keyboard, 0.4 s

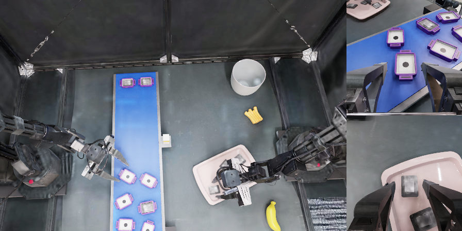R 148 993 142, -71 68 -15, -18 3 98, 41. L -176 958 194, 76 51 -41, -48 1 -88, 52. Camera 1019, 0 92 39, 100 0 0

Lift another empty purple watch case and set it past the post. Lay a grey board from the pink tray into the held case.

R> f4 L> d4 f13 s3
